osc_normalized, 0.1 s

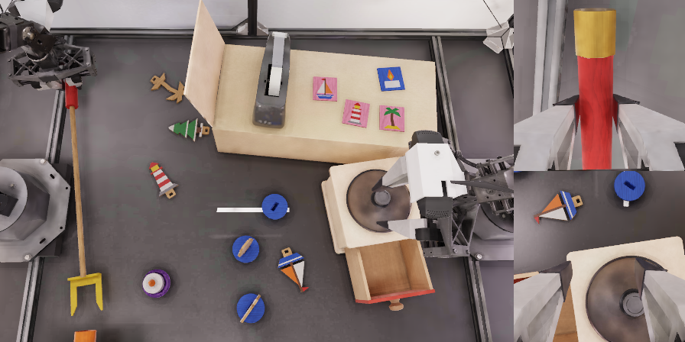R -40 -191 252, 0 57 -82, 100 1 1, 44. L 259 382 60, 9 3 -100, 17 -98 -1, 22. Camera -161 4 795, 30 -1 -95, 0 -100 1

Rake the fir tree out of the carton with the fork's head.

[0.000, 0.000, 0.000, 0.000, 0.000, 0.000, -0.45, 0.000, -0.081, -0.009, 0.000, 0.003, -0.073, 1.00]
